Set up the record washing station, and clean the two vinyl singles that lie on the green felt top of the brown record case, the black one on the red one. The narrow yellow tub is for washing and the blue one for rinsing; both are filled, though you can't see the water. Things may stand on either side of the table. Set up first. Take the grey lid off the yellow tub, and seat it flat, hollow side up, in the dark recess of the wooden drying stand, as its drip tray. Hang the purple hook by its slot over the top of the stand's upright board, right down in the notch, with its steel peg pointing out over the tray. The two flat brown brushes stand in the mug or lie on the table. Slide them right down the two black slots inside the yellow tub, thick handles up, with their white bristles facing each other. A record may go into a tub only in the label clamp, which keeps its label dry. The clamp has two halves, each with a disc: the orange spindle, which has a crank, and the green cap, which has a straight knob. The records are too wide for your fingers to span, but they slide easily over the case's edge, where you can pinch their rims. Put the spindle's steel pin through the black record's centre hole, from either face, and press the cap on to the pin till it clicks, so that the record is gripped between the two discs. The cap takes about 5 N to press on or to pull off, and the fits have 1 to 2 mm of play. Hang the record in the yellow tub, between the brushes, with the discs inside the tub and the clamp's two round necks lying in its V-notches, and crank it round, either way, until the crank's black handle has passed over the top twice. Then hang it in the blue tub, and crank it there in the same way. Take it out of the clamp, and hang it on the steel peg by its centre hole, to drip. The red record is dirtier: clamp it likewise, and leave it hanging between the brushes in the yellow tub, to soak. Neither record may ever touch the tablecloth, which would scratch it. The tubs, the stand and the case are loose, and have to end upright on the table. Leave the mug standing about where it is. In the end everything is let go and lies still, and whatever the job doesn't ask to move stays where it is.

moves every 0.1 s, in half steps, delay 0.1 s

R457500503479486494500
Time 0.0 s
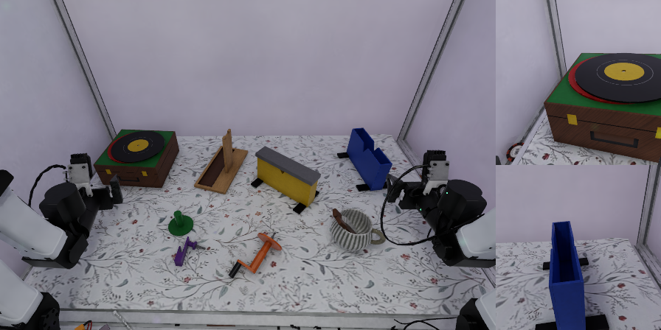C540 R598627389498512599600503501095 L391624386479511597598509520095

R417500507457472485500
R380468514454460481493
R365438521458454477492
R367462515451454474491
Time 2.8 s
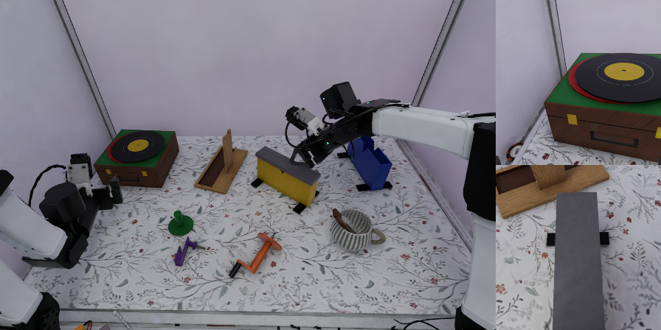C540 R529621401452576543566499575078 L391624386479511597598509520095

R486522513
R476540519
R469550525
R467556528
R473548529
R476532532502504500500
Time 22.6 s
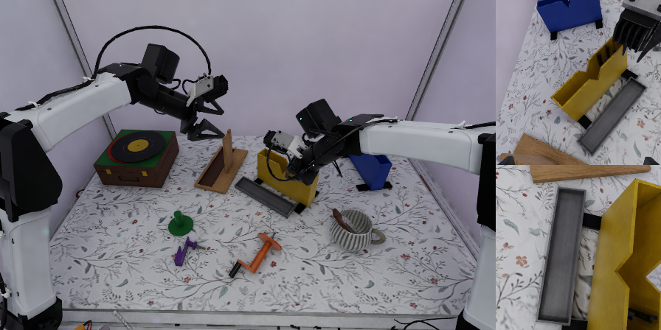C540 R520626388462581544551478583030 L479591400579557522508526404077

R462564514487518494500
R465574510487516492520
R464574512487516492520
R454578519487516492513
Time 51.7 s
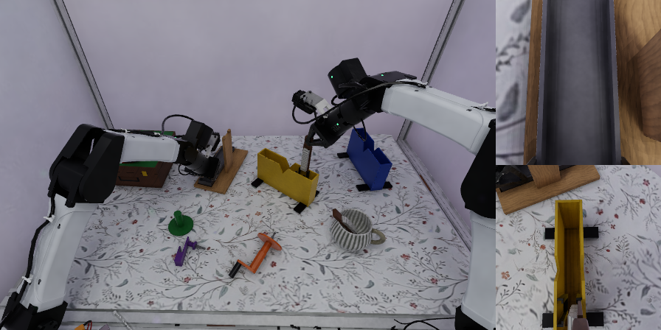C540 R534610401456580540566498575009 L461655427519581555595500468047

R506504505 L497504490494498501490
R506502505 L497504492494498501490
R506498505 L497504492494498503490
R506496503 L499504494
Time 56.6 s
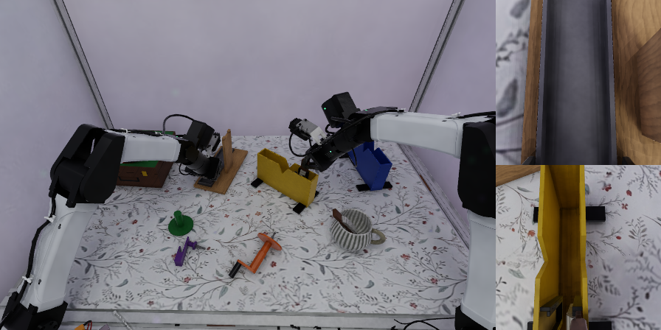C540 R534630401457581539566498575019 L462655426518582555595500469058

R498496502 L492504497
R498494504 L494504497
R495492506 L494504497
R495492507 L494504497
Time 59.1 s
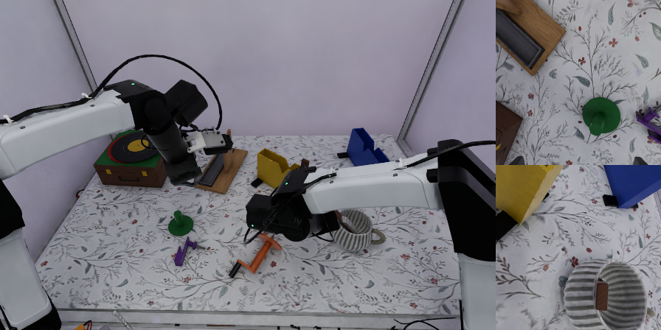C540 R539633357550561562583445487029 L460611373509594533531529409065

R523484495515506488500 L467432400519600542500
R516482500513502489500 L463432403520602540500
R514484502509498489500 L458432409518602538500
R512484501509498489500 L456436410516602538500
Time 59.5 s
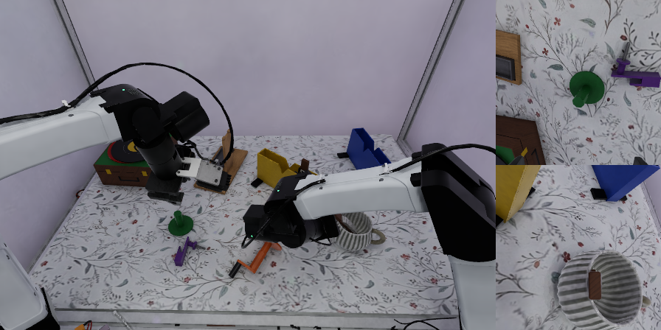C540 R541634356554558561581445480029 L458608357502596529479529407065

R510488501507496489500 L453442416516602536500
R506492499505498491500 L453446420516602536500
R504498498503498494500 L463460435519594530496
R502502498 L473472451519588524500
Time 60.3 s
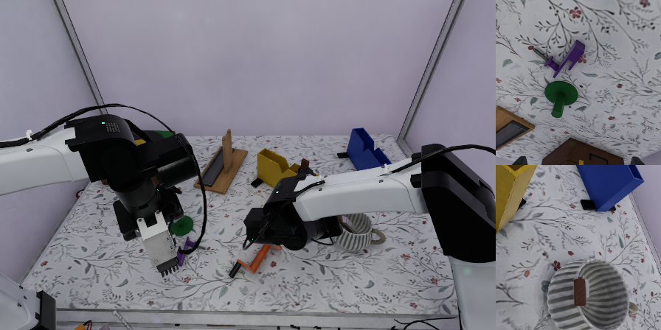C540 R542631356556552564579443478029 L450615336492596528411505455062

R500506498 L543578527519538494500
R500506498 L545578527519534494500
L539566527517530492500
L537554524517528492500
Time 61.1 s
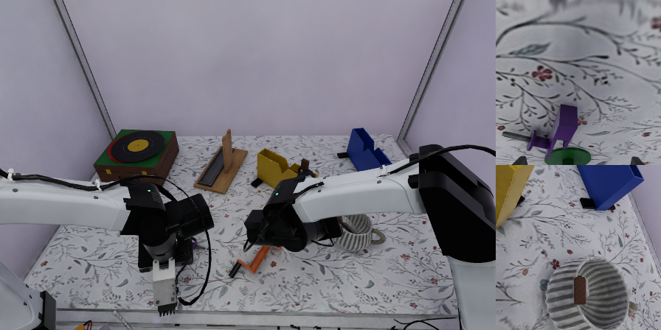C540 R542632356556552564578442478029 L450645335488595528402494479062

L530472522516508486500
L524468519516508486500
L520470516514506487500
L518470516513506489500
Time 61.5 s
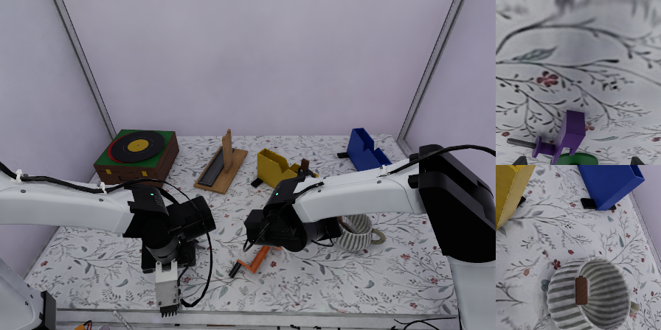C540 R542632356556552564579442478029 L451647336490595529402495481062

L519468514513504489500
L515470512511504489500
L511476509507502491500
L507486507505500494500
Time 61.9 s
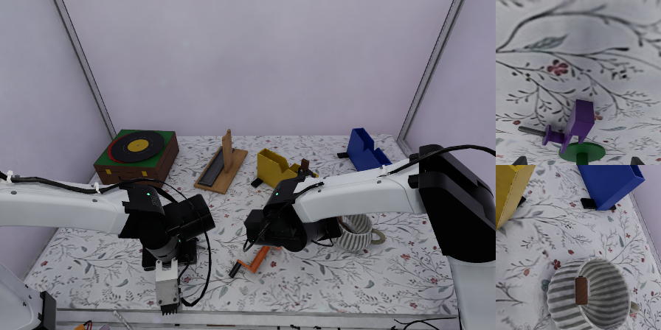C540 R542632356556552564579442478029 L453644337494594533401499483062

L504496504
hold
hold
hold
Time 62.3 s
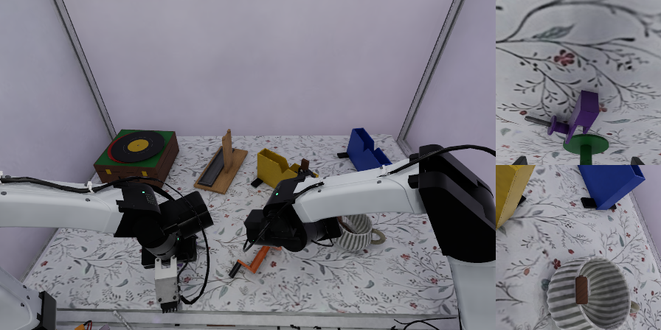C540 R542632356556553564579442478029 L453643337495594535401501484062

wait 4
R508508515500500502500 L504528515500500498500
R517518526501500506500 L505550527
R517518528501500506500 L505552525502502496500
R518512532505500509500 L496562520
R516500536507502513500 L489560511
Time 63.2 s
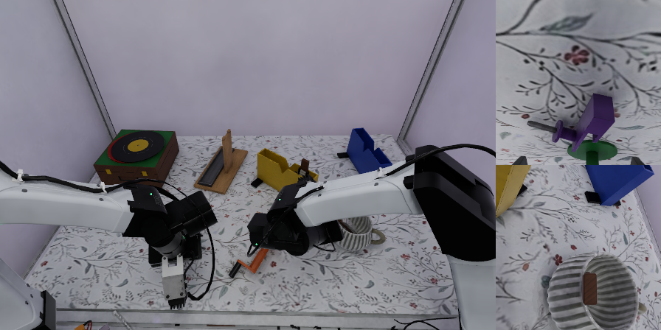C540 R544637356556553563578440481029 L455647341496593536402503483062

R514494532509502513500 L489554509
R514490534509502511500 L485552506496502504500
R512488532509502509500 L486546500496502504500
R513488530509500507500 L484542496494502503500
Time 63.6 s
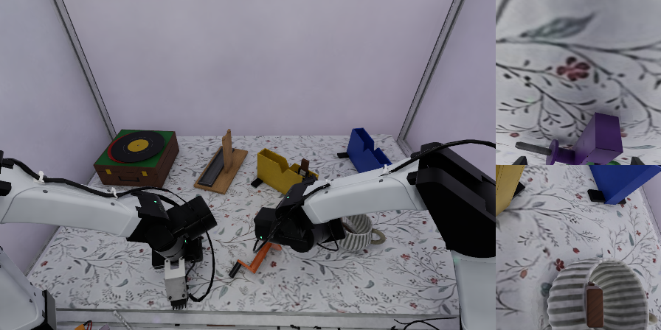C540 R546640359555555563579442481029 L455654344497593537401503483062

R513488528509500507500 L481540494494502503500
R509482525509500507500 L481532492494502503500
R509480525509502507500 L483526490494502503500
R511480525509502505500 L485522486494502503500
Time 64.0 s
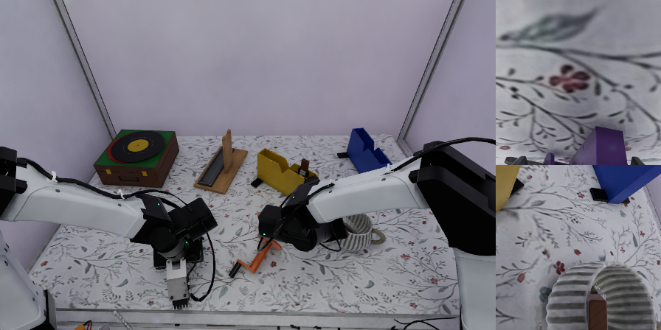C540 R548641361554556563580442482029 L454656345496593537402503483062

R515484526509504505500 L483520486493502505500
R517486526510504503500 L484520484493502505500
R513482524509504505500 L484518484493502505500
R510478519509502505500 L485516486496502504500
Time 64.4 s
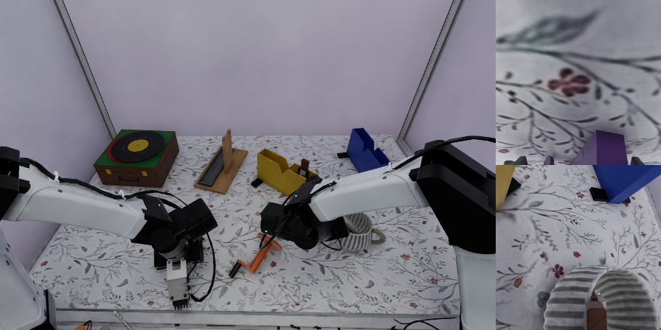C540 R549642362555556562580443481029 L454657345496593537402502483062

R506476517510502503500 L489512491
R506476517510502503500 L494506495
R506474517511502505500
R506474517511502505500
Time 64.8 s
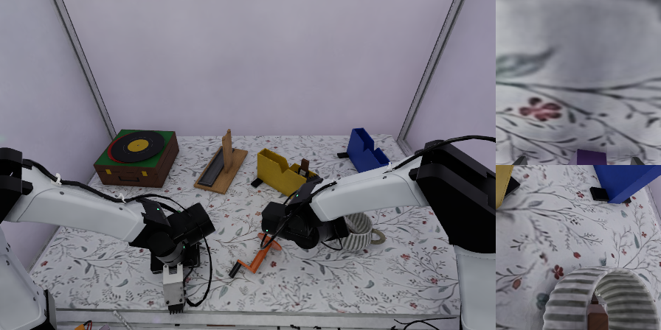C540 R549643362555556562580443482029 L452659343494594535401500484062

R506476515510502503500
R505480513508502501500
R501490508
R500498504
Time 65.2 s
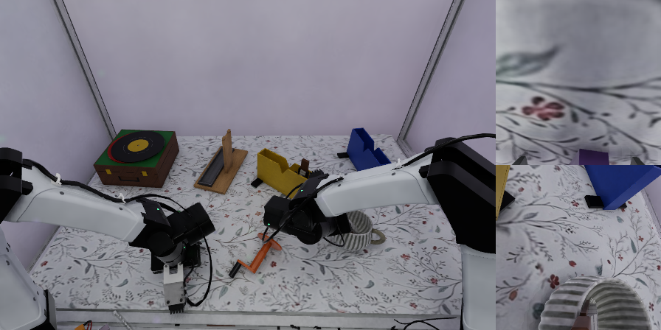C540 R550640364554555563581445479029 L452659343495594535401501484062

hold
hold
hold
hold
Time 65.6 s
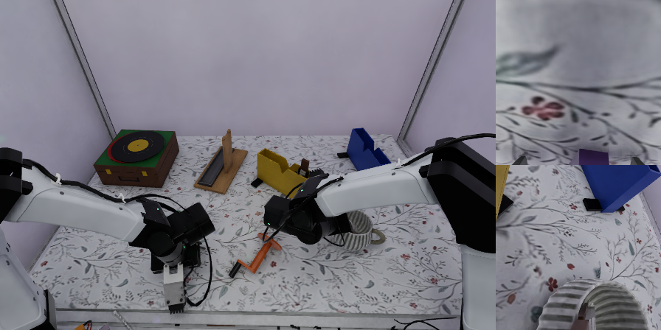C540 R550639364554554564581445478029 L452659343495594535401501484062

R498502500500500500470 L500498500500500500460
R498502500500500500470 L500498500500500500460
R500502498500500500483 L500498500500500500460
R496508498498500504491 L500498500500500500476
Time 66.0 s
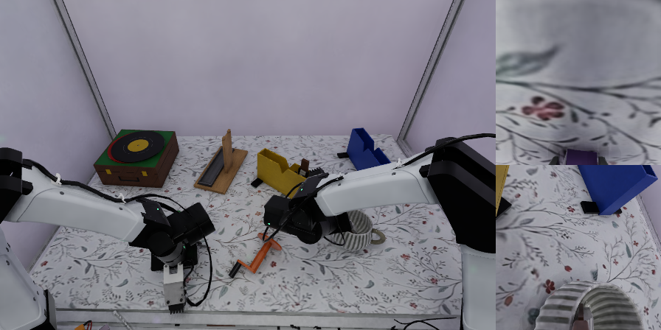C540 R550639364555553565580444478010 L452659343495594535401501484021

R496508500498500504491 L500498500500500500482
R496508500500500504491 L500498500500500500484
R496508498 L500498500500500500484
R498508498 L500498500500500500484
R498508498
R498508498
R496490496501500508491
R493472491506500515491
R495448489510500521491
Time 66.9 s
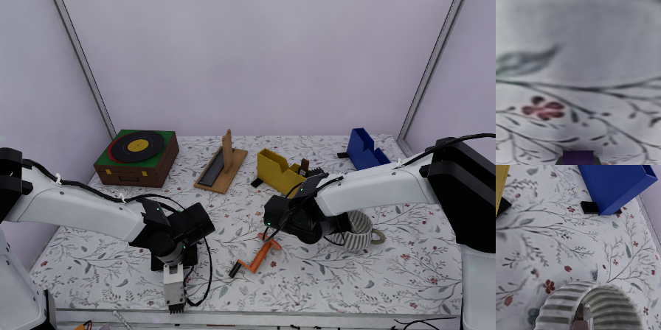C540 R550638364555553565580444478009 L452659343495594535401501484017

R499424490515502528491
R506400487519502530491 L506480503505500494490
R510390483520502533491 L511464507507500489490
R518392480517500528491 L515446510512500483490
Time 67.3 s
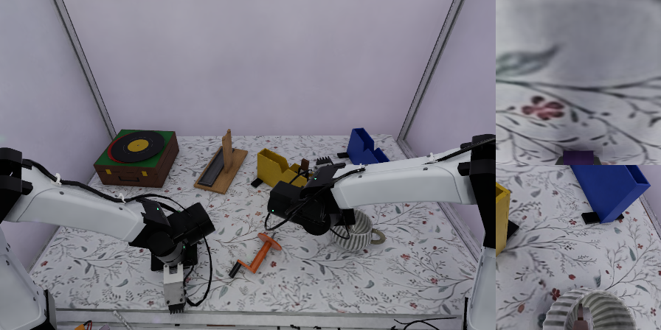C540 R549629365547556568587459473009 L452659343495593535401501484017

R527396477513498524491 L519438512512500479490
R522394480500492516491 L519438512514500480490
R516392484489486511491 L517442512512500479490
R488388503471472507491 L513460508510500487490
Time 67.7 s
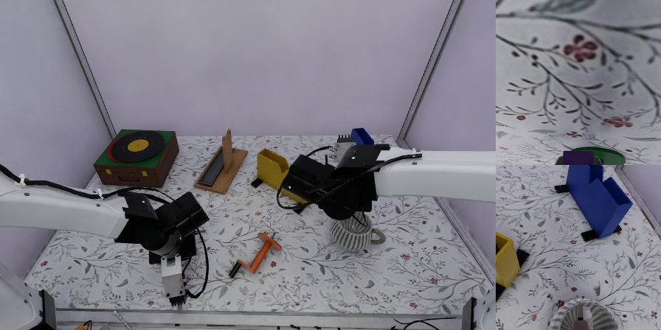C540 R551613364538557573593476471009 L455650345505591541402512484017

R463386520457462505491 L509476505505500493490
R447414540445442504491 L506492503
R436452551438426499491 L506496503
R427490556440406495491 L508496503
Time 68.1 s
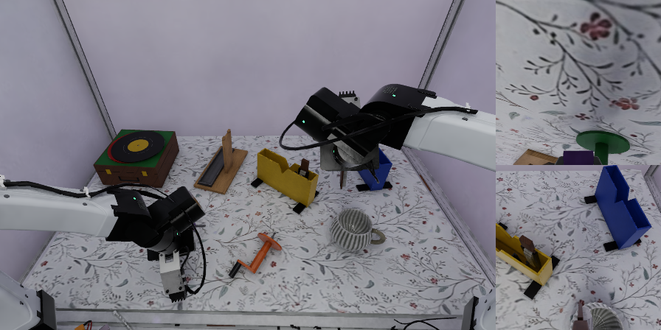C540 R544593369519569570598485488009 L455646345508590544403516484017

R419496559450394500491 L508496503
R419474561471388509491 L508496503
R422448566490390517491 L508496503
R433454559504400519491 L507496505
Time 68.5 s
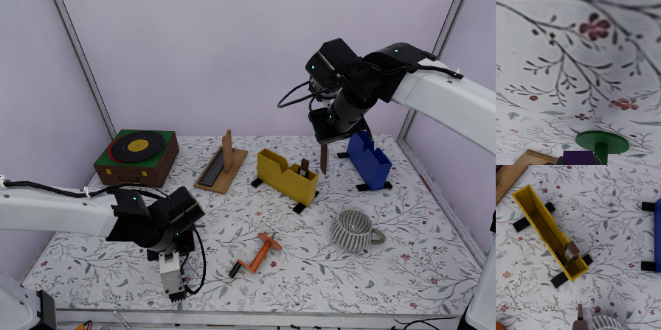C540 R536590382492582556595489530009 L455646345508590543403516484017

R440470553512410519491 L506496505
R452510535513428514491 L506496505
R457528525513440512491 L506496503
R466540518511454509491 L508496503
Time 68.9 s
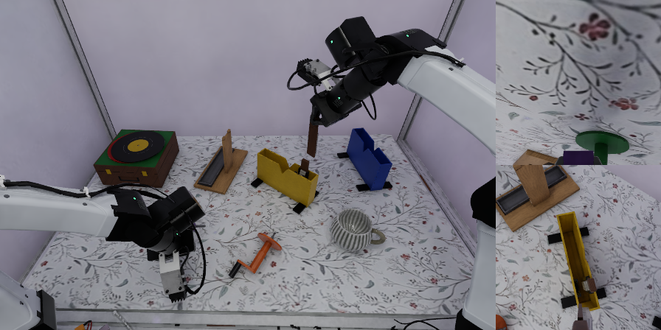C540 R531590392466580549578495563009 L455646345508590543403516484017

R474524515513464512491 L506496503
R486506519515476514491 L506496505
R498500520515482514491
R499484512513488512491
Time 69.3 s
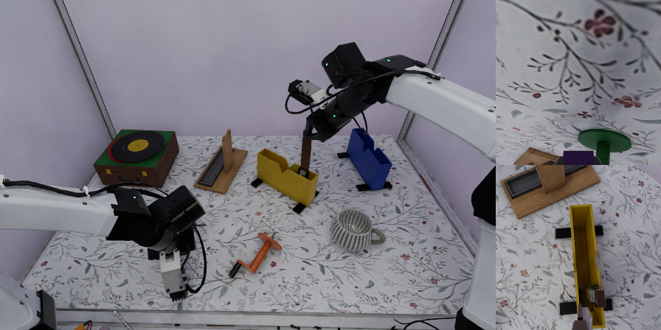C540 R530600394461581544570496571009 L456646346508589544403517484017

R495468506513490512491
R490454499513490512491
R489456495511492511491
R491458493509492509491
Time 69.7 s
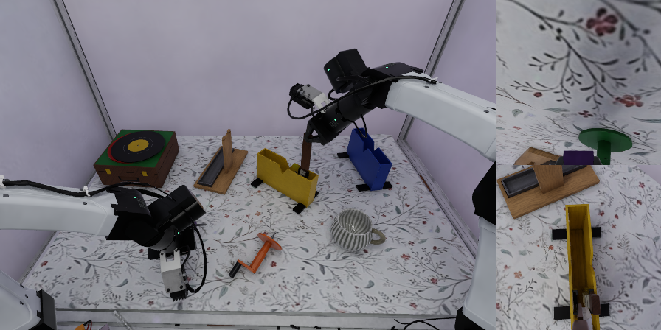C540 R531602396459580544569495572009 L456646346508589544403517484017

R493458493509492509491
R493462493509494509491
R494470495507496507491
R496486500
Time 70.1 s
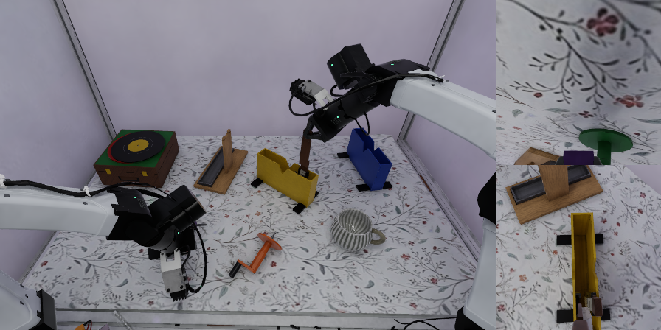C540 R530597395455576546567495574009 L456646346508589544403517484016

hold
R500514502
R500514502
R500514502
R500514502
R502514502
R500514502
R500514502
R500514502
R500522504 L503458510499484490490
R500532504494500497491 L508414521498466480490
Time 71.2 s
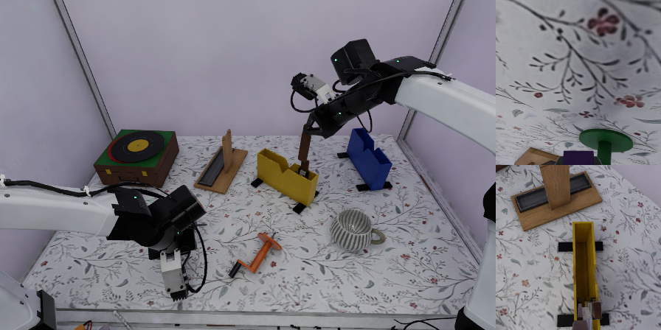C540 R530596394454575547567495574010 L456645346509589544403517484017

R497534506 L522374541500450464490
R497532508 L525354549501442454490
R497530510498500500491 L520374553500436448490
R495528509 L516400554496432443490
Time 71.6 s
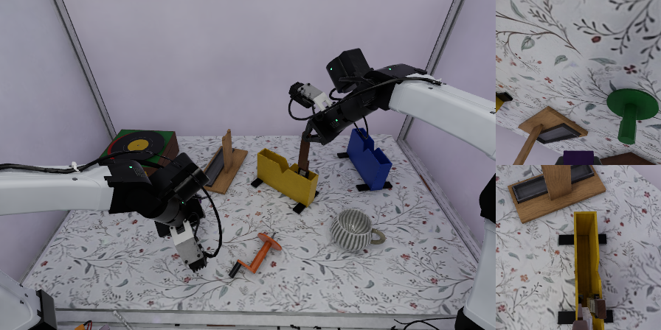C540 R530602394455578544567496574010 L463628355516585550412535467017

R495524511498500502491 L517432560495426437490
R495526511 L520452571492420433490
R495524509498500502491 L527462584492418425490
R497522508496500502491 L534460594493418419490
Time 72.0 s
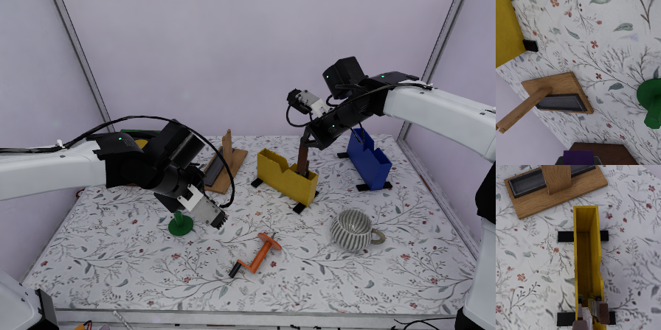C540 R529607395456579543567497574010 L466616365521580556441556442017

R495516507 L535452601496418411490
R495514507496500500491 L534440605499418407490
R495520507 L532432608501422403490
R495526507494500497491 L528430610501424401490
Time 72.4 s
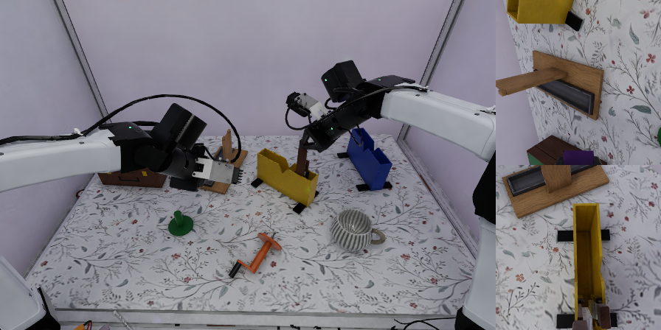C540 R529608396455579542567498575010 L469611380524574563489567426017

R497524506494500497491 L520428611502426398490
R500510502 L516424610502428396490
R502496500 L511418612504432394490
R502490500 L507412612506436392490
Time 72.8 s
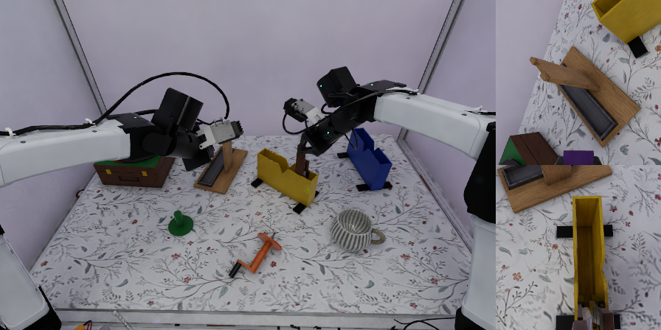C540 R528613397457581540566499575010 L470605396528563572542560432017

R502490500 L502420609510442392490
R502490500 L498428606512448395490
R502490498 L498468592510458409490
R502490498 L501502579511466423490
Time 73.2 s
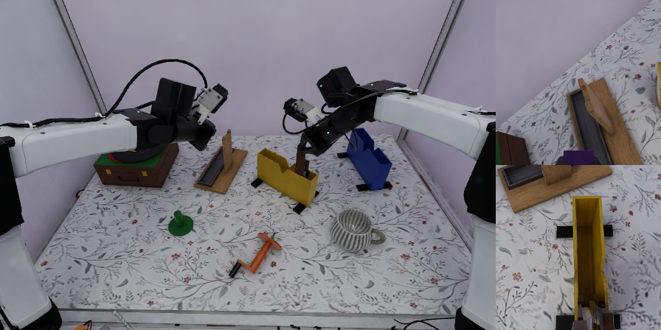C540 R528613397457581540566499575010 L468599411529549582580534451017

R502490500 L501526559509474435490
R502490500 L497546544508480445490
R500492500 L491558529505484456490
R500494498 L487558525504486464490
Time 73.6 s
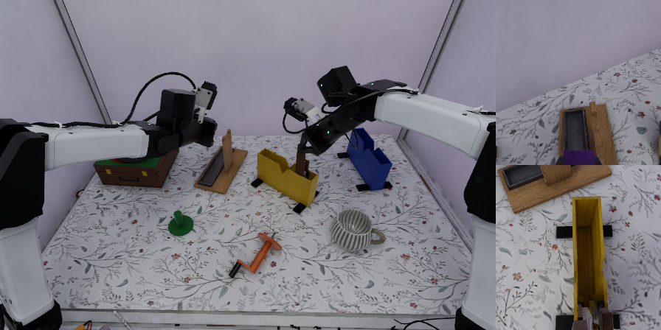C540 R529612397456581540567499575010 L467606421529540587593510464017

L490532515505490472490
L497508508506494481490
L500492502506498485490
L500490500505500489490
